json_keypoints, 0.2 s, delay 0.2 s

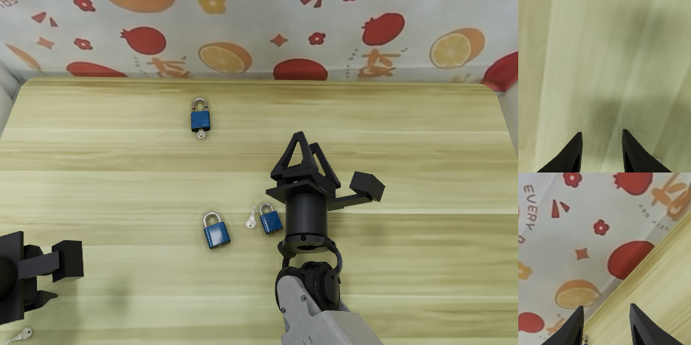R 522 -114 87, 100 -2 2, 0 -60 -80, 36. L 318 245 39, 11 -13 -99, -96 -26 -7, 31. Camera 242 -56 561, 44 2 -90, 3 -100 -1
{"right": {"points": [401.7, -110.9, 84.5, 521.6, -96.9, 109.1, 521.6, -130.7, 63.9]}, "left": {"points": [305.4, 260.4, 157.6, 293.7, 238.4, 37.5, 342.9, 251.7, 41.1]}}

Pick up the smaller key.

{"right": {"points": [401.7, -110.8, 84.5, 521.6, -96.4, 109.8, 521.6, -131.2, 63.2]}, "left": {"points": [265.8, 286.8, 159.8, 249.9, 268.5, 39.4, 298.2, 287.9, 41.4]}}
